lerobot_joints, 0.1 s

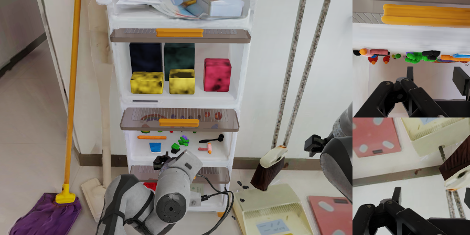R joints 7 -74 3 -153 -8 107 22, 285 -376 406, 48 -12 -87, 25 97 0, 89. L joints 20 -65 -78 -157 -28 176 -46, 407 53 294, 93 -1 -37, -1 100 -4, 61. Camera -322 33 947, 83 2 -56, 3 -100 0
{"right_j1.pos": 6.5, "right_j2.pos": -73.8, "right_j3.pos": 3.1, "right_j4.pos": -153.1, "right_j5.pos": -8.4, "right_j6.pos": 107.2, "right_j7.pos": 21.5, "right_grip.pos": 100, "left_j1.pos": 20.3, "left_j2.pos": -64.9, "left_j3.pos": -78.3, "left_j4.pos": -157.3, "left_j5.pos": -28.2, "left_j6.pos": 176.4, "left_j7.pos": -45.8, "left_grip.pos": 68}

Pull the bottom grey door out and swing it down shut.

{"right_j1.pos": 6.5, "right_j2.pos": -73.8, "right_j3.pos": 3.1, "right_j4.pos": -153.1, "right_j5.pos": -8.4, "right_j6.pos": 107.2, "right_j7.pos": 21.5, "right_grip.pos": 100, "left_j1.pos": 20.0, "left_j2.pos": -71.5, "left_j3.pos": -79.9, "left_j4.pos": -155.6, "left_j5.pos": -32.5, "left_j6.pos": 168.2, "left_j7.pos": -55.8, "left_grip.pos": 68}
